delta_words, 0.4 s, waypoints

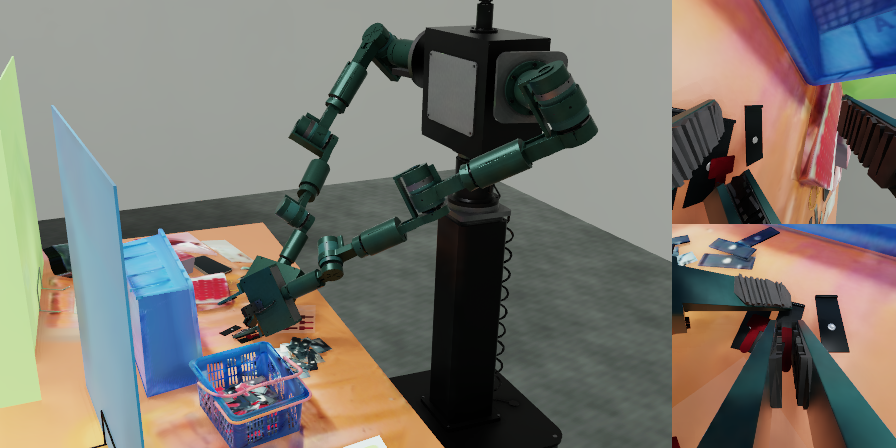R -213 885 1716, -46 67 -58, -79 0 62, 8. L -255 860 1687, -83 51 22, -42 -84 34, 80. Camera 911, 0 34 94, 100 0 0

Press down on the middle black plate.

R down 5 near 1 tipaway 0 close 1 L right 0 tipaway 0
